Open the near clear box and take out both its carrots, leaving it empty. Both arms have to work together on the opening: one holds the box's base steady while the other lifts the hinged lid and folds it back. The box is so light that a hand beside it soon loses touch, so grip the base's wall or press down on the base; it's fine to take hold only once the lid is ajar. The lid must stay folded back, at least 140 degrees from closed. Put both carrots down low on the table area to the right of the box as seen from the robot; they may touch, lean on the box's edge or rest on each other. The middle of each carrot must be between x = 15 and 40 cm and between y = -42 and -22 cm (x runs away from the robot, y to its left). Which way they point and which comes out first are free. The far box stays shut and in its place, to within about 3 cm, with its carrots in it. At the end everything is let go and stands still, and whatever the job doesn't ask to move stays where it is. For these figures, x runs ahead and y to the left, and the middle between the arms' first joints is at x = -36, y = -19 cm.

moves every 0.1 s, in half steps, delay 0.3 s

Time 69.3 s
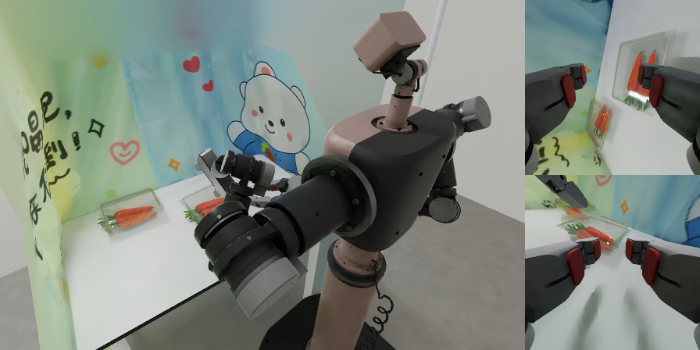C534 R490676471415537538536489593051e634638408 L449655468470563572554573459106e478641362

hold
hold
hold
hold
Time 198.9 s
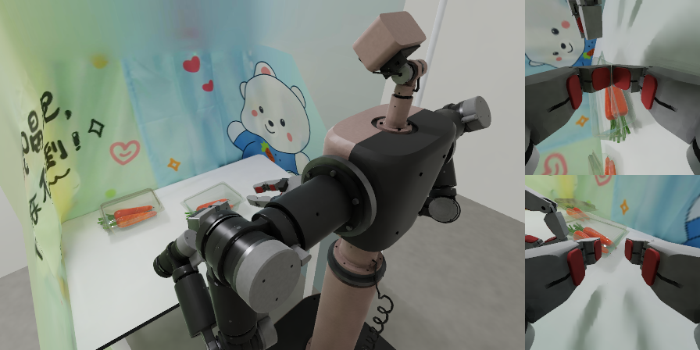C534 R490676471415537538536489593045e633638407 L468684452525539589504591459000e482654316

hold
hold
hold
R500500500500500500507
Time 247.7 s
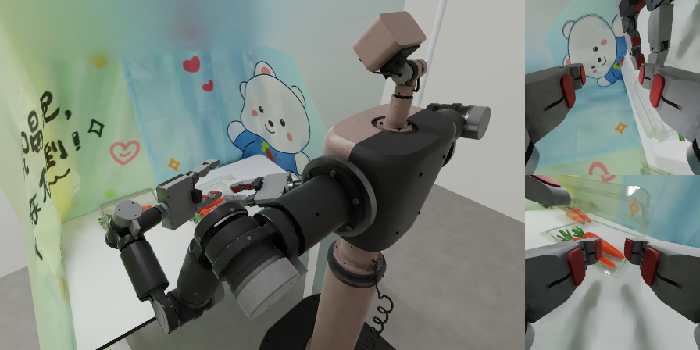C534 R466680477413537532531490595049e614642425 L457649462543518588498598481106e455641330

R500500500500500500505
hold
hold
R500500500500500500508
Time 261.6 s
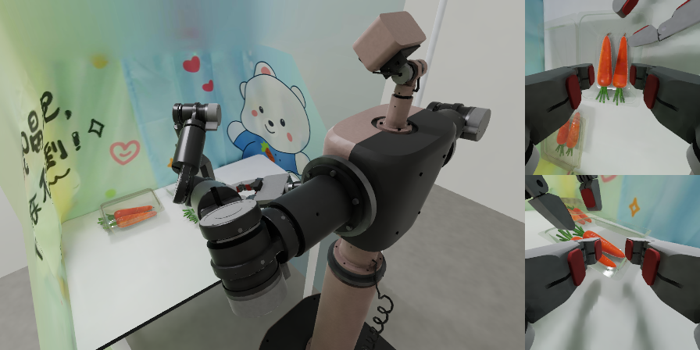C534 R465681477413536532531490595051e615644431 L445673465502595532567523430079e458600379

L500500500500500500510
hold
hold
L500500500500500500507
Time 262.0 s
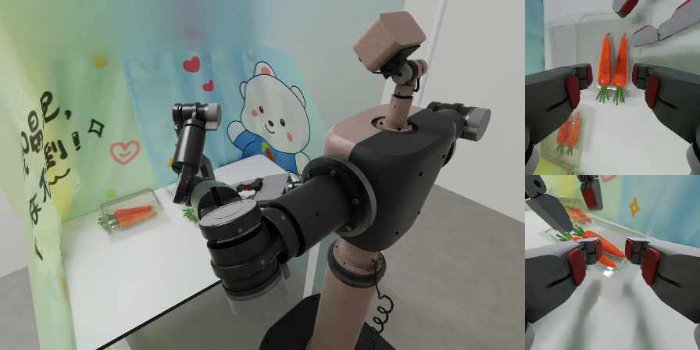C534 R465681477413536532531490595051e615644431 L445673465502595532567523430079e458600379

hold
hold
hold
hold
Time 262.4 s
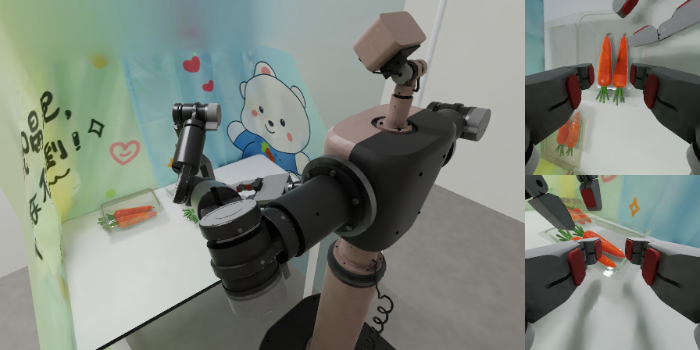C534 R465681477413536532531490595051e615644431 L445673465502595532567523430081e458600379

L500500500500500500507
hold
hold
L500500500500500500509
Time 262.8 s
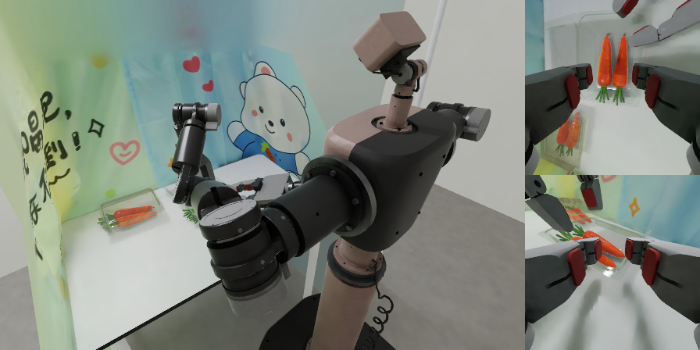C534 R465681477413536532531490595051e615644431 L445673465502595532567523430082e458600379

hold
hold
L502500500500500500506
hold
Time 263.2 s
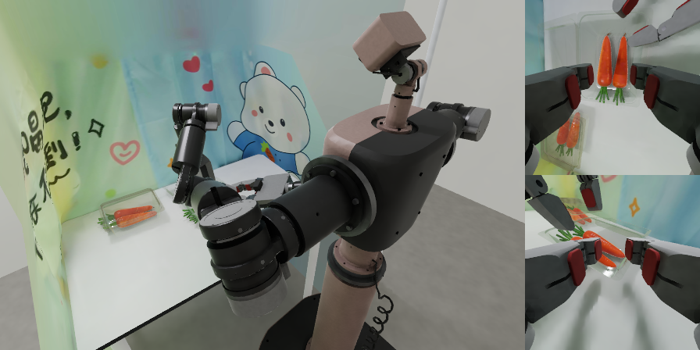C534 R465681477413536532531490595051e615644431 L445673465502595532567523430078e458600379

L500500500500500500505
hold
hold
L500500500500500500508
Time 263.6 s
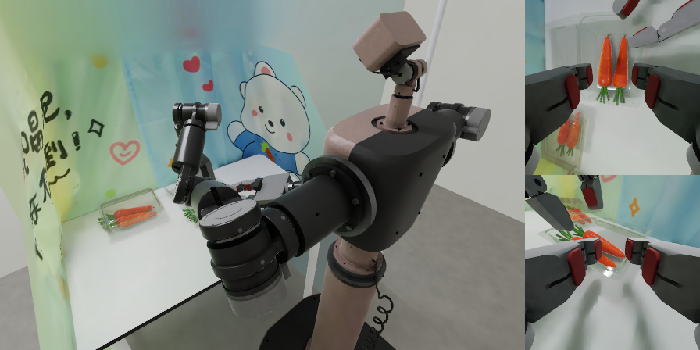C534 R465681477413536532531490595051e615644431 L446673466502594533567523430083e458600379

hold
L502508500500502500467
L504516499500502500474
L503520497500502500516
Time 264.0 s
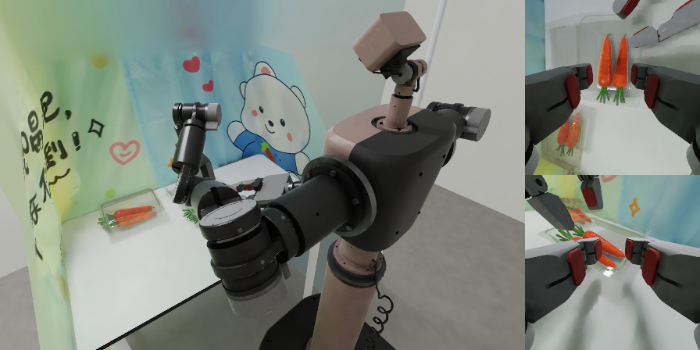C534 R465681477413536532531490595051e615644431 L446673466502594533567523430078e458600379

L503520497
L503518497500502500505
L503518497500502500496
L501518498500502500492
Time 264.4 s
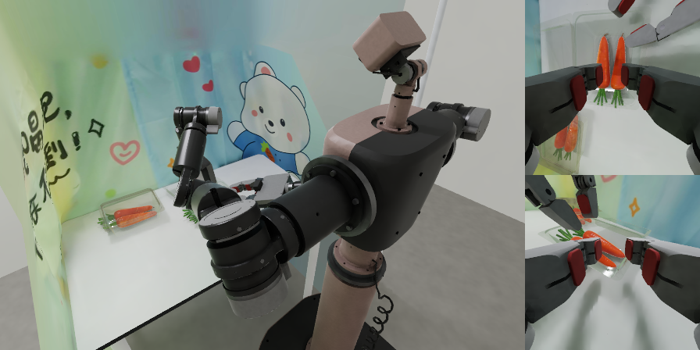C534 R465681477413536532531490595051e615644431 L447676465503595533566523429043e458602378

L503520497500502500514
L503520497
L504518499500502500505
L500518500500502500507
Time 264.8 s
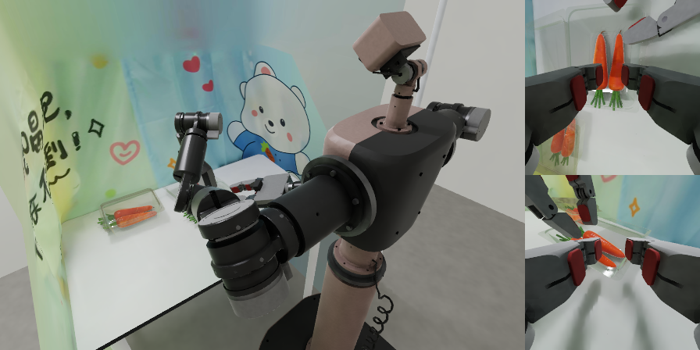C534 R465681477413536532531490595051e615644431 L448680465503594533565523428034e458605377

L498518500
L498520500500500500509
L499516502
L497514505
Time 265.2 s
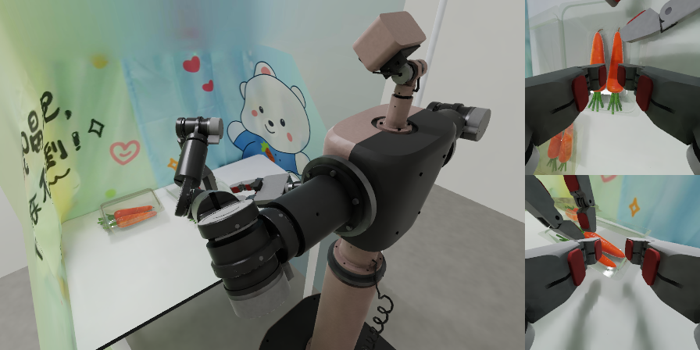C534 R465681477413536532531490595051e615644431 L448683465504594533564523427033e458607377

L493516506500500500512
L493516506
L495514505
L494512508500500500512
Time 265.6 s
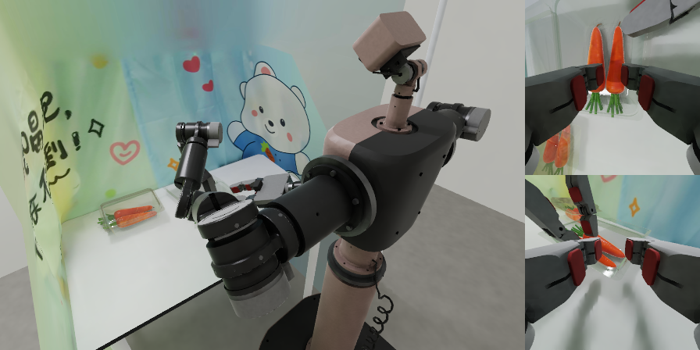C534 R465681477413536532531490595051e615644431 L447687465503594533565523427038e458608377

L490510511
L489504513
L489500513500500500512
L490502511
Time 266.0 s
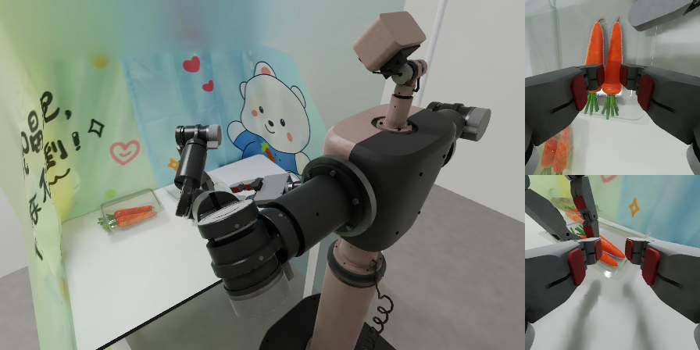C534 R465681477413536532531490595051e615644431 L445690467503594533565523427033e458607377

L492502508
L494500508
L499502502
L503502495
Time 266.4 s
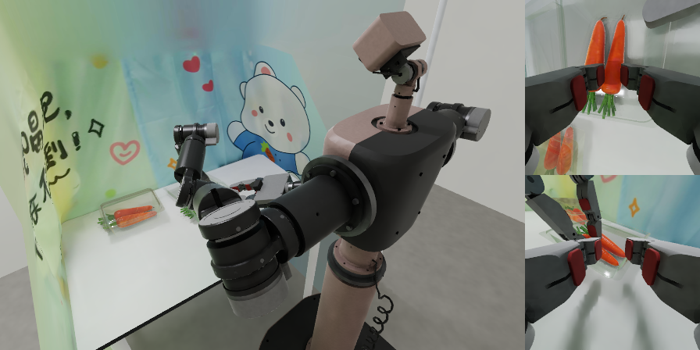C534 R465681477413536532531490595051e615644431 L443690469503594533565523427036e459602379

L506504492
L505504495
L505502495500500500505
L503502495
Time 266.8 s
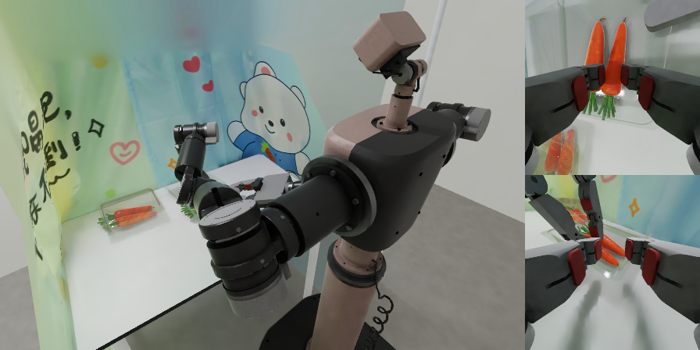C534 R465681477413536532531490595051e615644431 L444690470504594534564524427036e459602379

L501504498
L500504500
L498506500500500500506
L500506500500500500507
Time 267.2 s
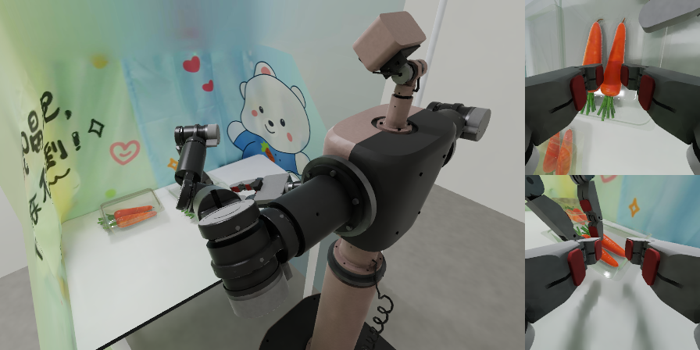C534 R465681477413536532531490595051e615644431 L444691470504594534564524427035e459604379

L500504500
L500506500
L500506500500500500505
L500506500
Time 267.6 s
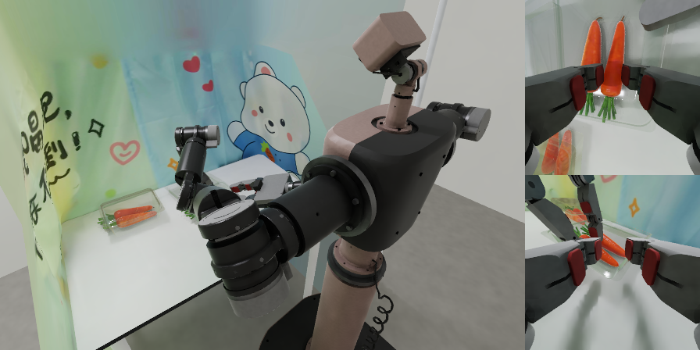C534 R465681477413536532531490595051e615644431 L444692470504594534564524427036e459604379

L500506498
L500500500
L500500500
hold
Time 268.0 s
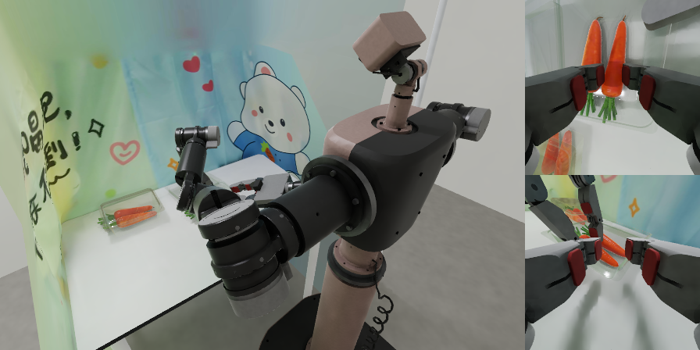C534 R465681477413536532531490595051e615644431 L444692470503594534564524427037e459605379

hold
hold
R502486500500502500500 L500498498
R502474500500506500500 L500494498
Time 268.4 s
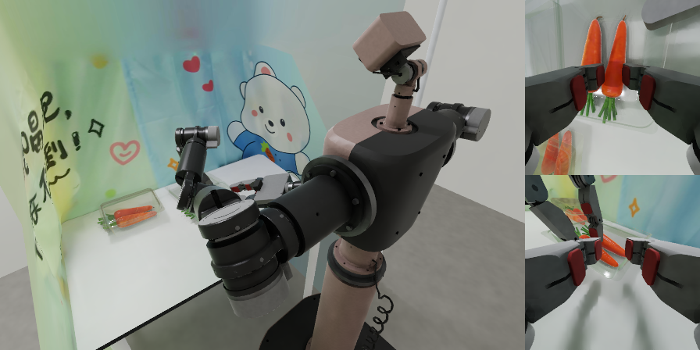C534 R465681477413536532531490595051e615644430 L444692470503594534564524427037e459604379

R518468500500512500500 L501492498
R535462500502516500500 L501492498500500500505
R559474498500514500500 L503496497
R578486498500514500500e554486444 L505500495
R588496497500512500500 L508500492498502500500
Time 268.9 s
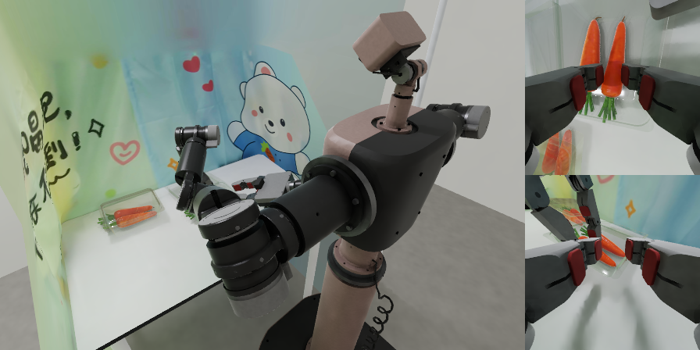C534 R470676477416537539537487592051e617640420 L444691470503594534564524427038e459605378

R588498499502508500500 L508500490496504499500
R591502501502508500500 L510500489
R593504502500508500500 L510500489496502499500
R593504502 L512502489e499492502
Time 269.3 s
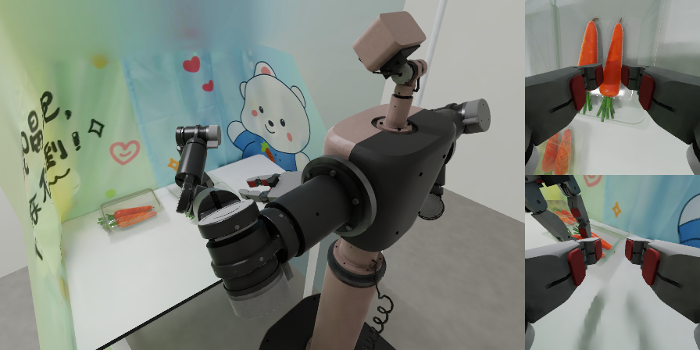C534 R487673477419536546545487588051e628637409 L445691468504595532563523426038e459606378

R589504503500504500500 L510498489496502501500
R579502504502506500500e568484482 L508500490
R570504502e560480484 L508500492498502499500
R556502501 L507500494
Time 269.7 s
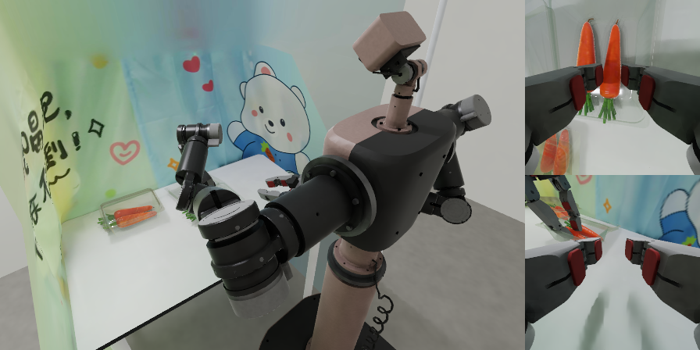C534 R504673478421536550548486587051e641636404 L447691466505595530562521425038e459605379

R546502501498502500500 L503502495
R525500502
R508500500 Le501492504
Le501490504
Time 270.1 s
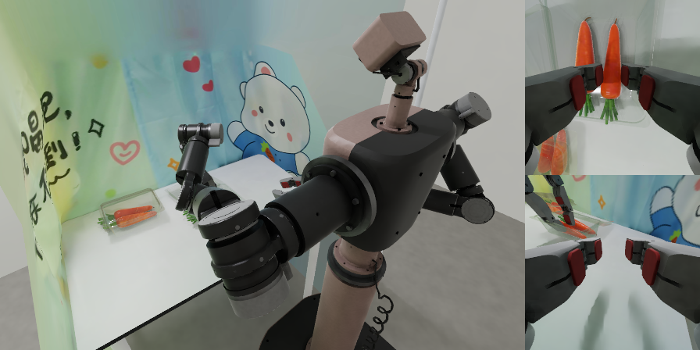C534 R518674479422536552550486585051e653633402 L449691464505596528561519423038e459605378

Le503492503
Le503492505
Le503492503
Le501492504
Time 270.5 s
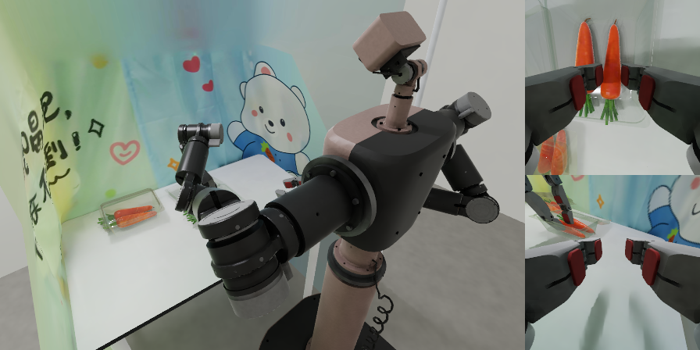C534 R519674479423536552550486585051e656633402 L449691464505596528561519423038e459605378

Le503492503
L500502498498500500505e503494503
L499504496498500500505e500498502
L499506496
L498506499
L498506499
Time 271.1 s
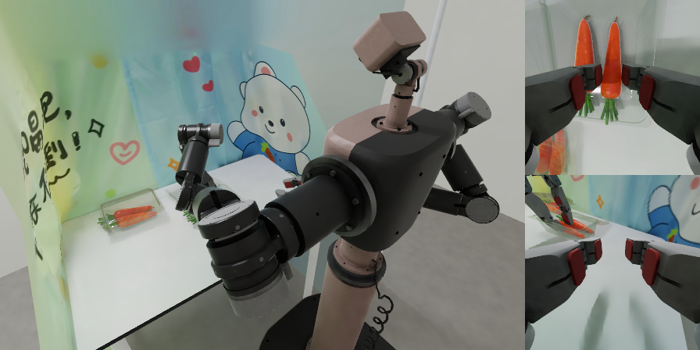C534 R519674479423536552551486585051e656633402 L449691463505596527562519423042e459605378

L500506498500500500511
L500506498
L498506499
L498504499
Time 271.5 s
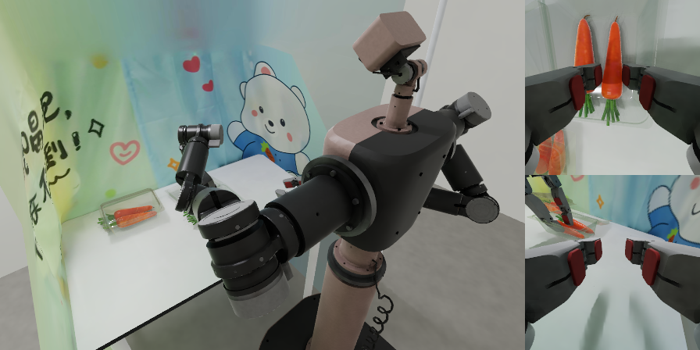C534 R519674479423536552551486585051e656633402 L449692463505596527562518423042e459605378

L498506499
L498506500500500500507
L500504500500500500505
L502504500
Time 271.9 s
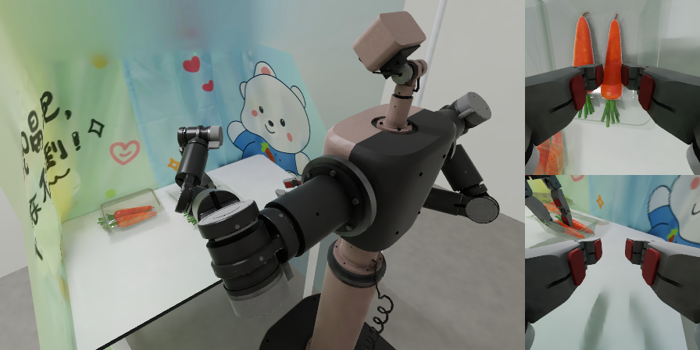C534 R519674479423536552551486585051e656633402 L448693463506596527562518423038e459606378

L500506498
L500506498
L500506500
L500504500
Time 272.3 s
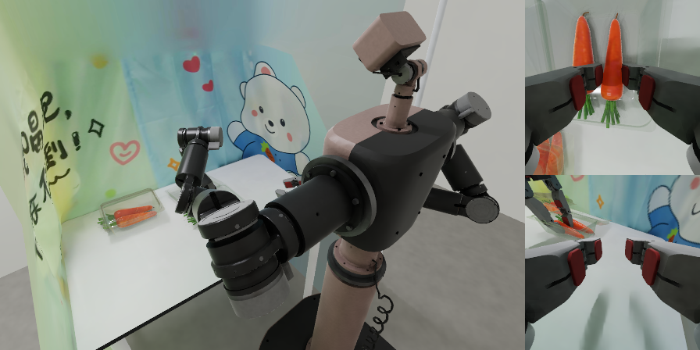C534 R519674479423536552551486585051e656633402 L448694463506596528562519423039e459606378

L500500500
hold
hold
hold
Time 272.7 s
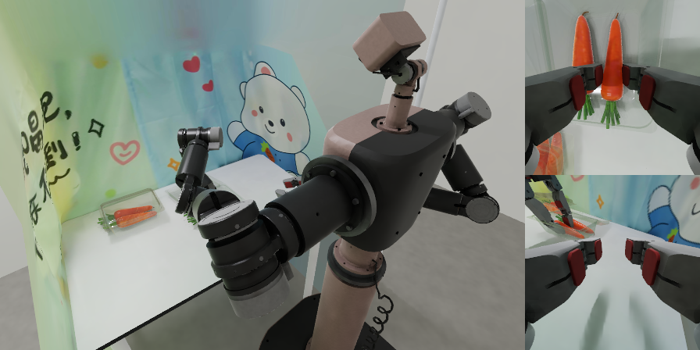C534 R519674479423536552551486585051e656633402 L448694463505596528562519424038e459606378

L500502500500500500496
hold
hold
hold
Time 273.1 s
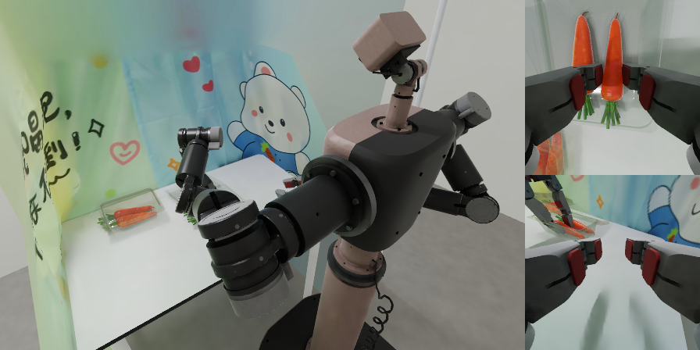C534 R519674479423536552551486585051e656633402 L448694463505596528562519424033e459606378

L500502498500500500495
L500502498500500500506
L500494500
L500484502500500500505
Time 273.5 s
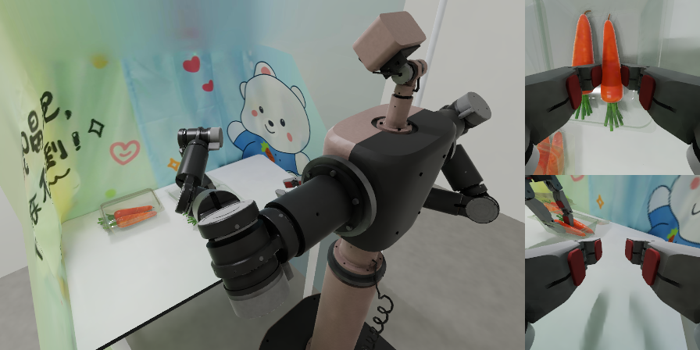C534 R519674479423536552551486585051e656633402 L448694464505596528562519424028e459606378

L502474501500500500505
L502466501
L501456506500500500509
L501450506
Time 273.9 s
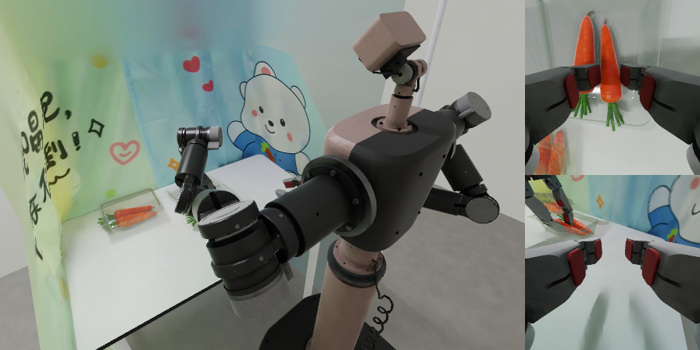C534 R519674479423536552551486585051e656633402 L448692463505596528562519424025e458605378

L501450506
L503454505500500500508
L500500500
L500500500
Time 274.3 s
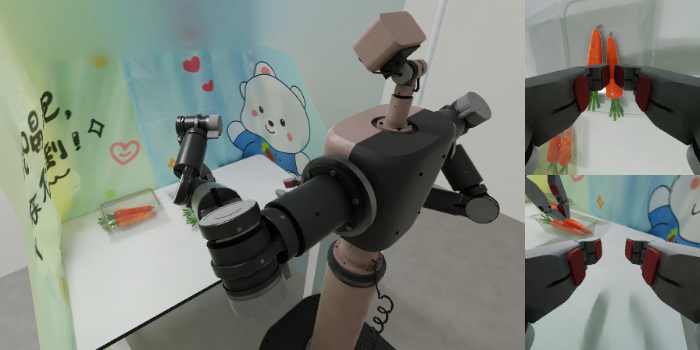C534 R519674479423536552551486585051e656633402 L448682464505596528561519423031e458600379

L501494498498500500508
L499492502
hold
L500500500500500500507
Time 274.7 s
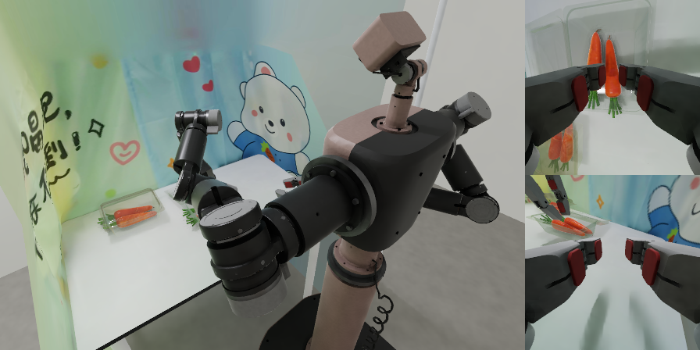C534 R519674479423536552551486585051e656633402 L448680464505596527561519423028e458598380

hold
hold
L500500500500500500507
hold
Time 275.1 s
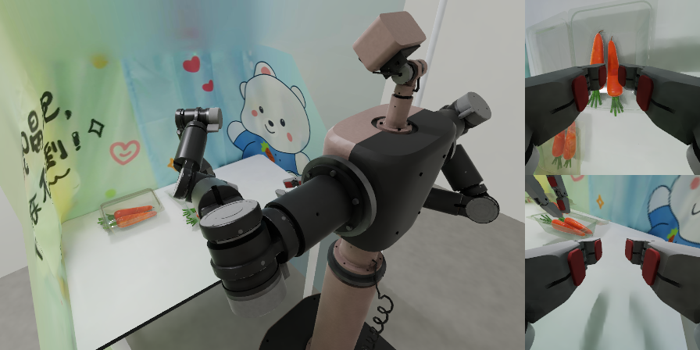C534 R519674479423536552551486585051e656633402 L449680464505596527561519423023e459597380

hold
L500500500500500500506
hold
hold
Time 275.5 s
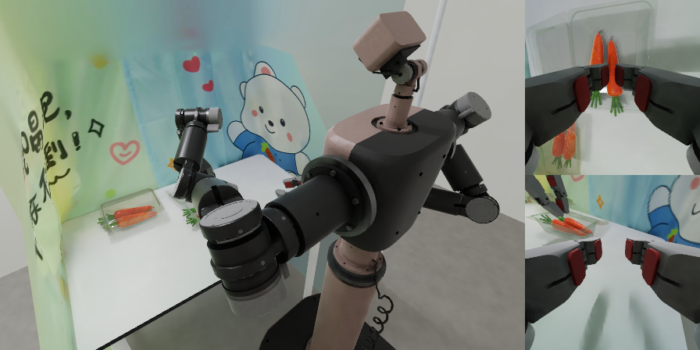C534 R519674479423536552551486585051e656633402 L449680464505596527561519423023e459597380

hold
L500500500500500500508
hold
hold
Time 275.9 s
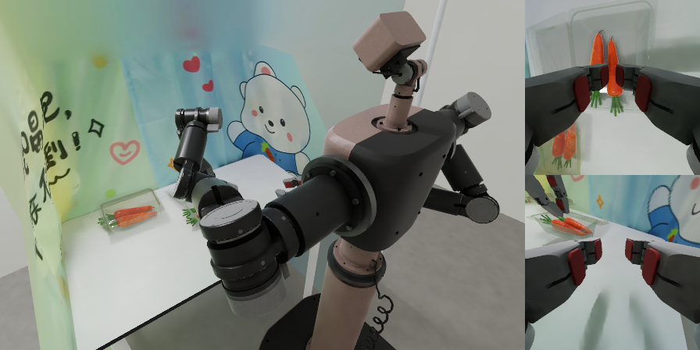C534 R519674479423536552551486585051e656633402 L448680464505596527561519423030e459597380

L500500500500500500509
hold
hold
L500500500500500500508
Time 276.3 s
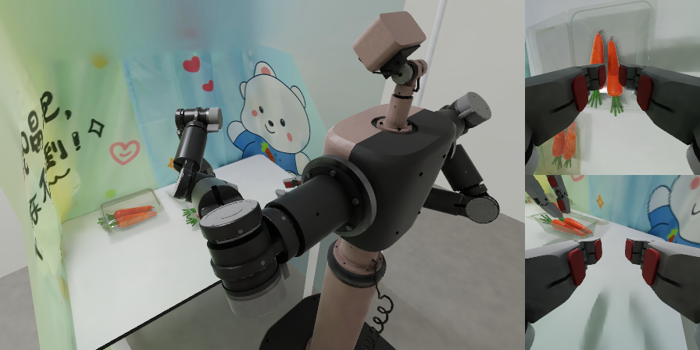C534 R519674479423536552551486585051e656633402 L448680464505596527561519423029e459597380

hold
hold
L500500500500500500508
hold
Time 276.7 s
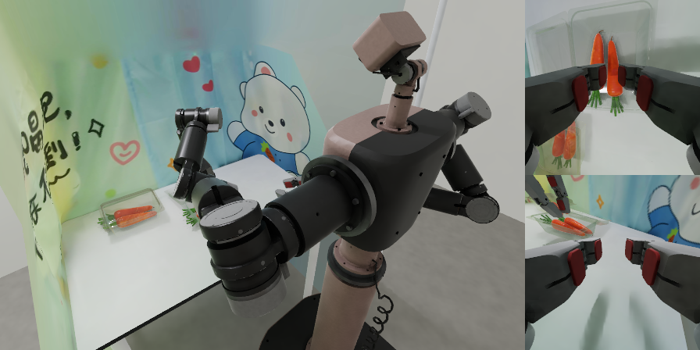C534 R519674479423536552551486585051e656633402 L448680464505596527561519423022e459597380

hold
L500500500500500500507
hold
hold
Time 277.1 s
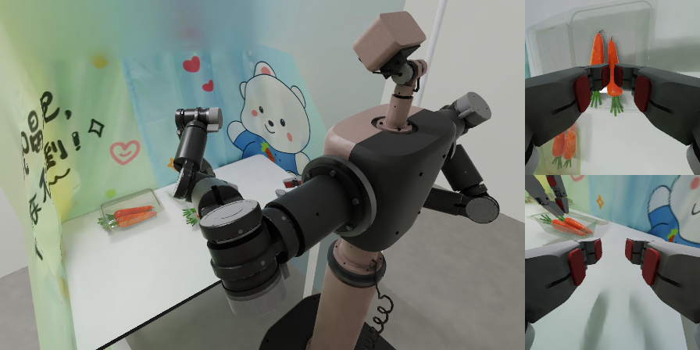C534 R519674479423536552551486585051e656633402 L448680464505596527561519423024e459597380

L500500500500500500507
hold
hold
L500500500500500500508
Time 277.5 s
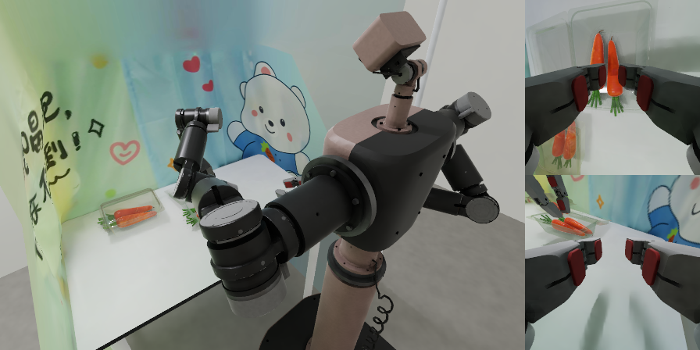C534 R519674479423536552551486585051e656633402 L448680464505596527561519423029e459597380

hold
hold
L500500500500500500507
hold
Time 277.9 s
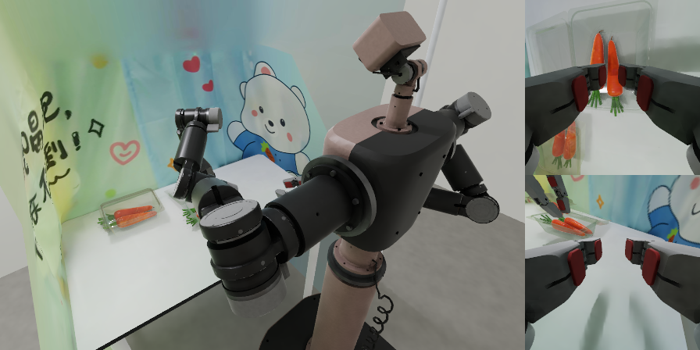C534 R519674479423536552551486585051e656633402 L448680464505596527561519423017e459597380

hold
L500500500500500500506
hold
hold
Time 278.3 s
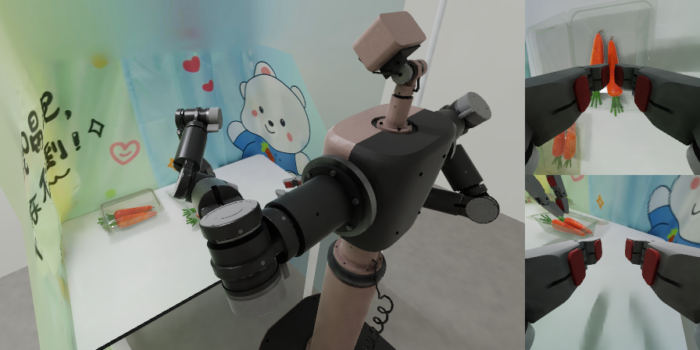C534 R519674479423536552551486585051e656633402 L448680464505596527561519423022e459597380

hold
L500500500500500500508
hold
hold
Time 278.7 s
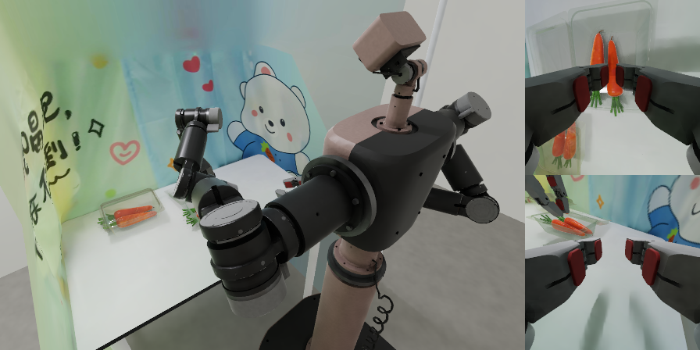C534 R519674479423536552551486585051e656633402 L448680464505596527561519423025e459597380

L500500500500500500508
hold
hold
L500500500500500500510
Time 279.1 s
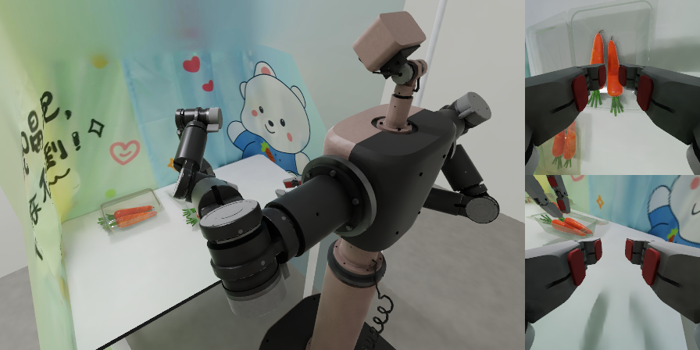C534 R519674479423536552551486585051e656633402 L448680464505596527561519423026e459597380

hold
hold
L500500500500500500508
hold
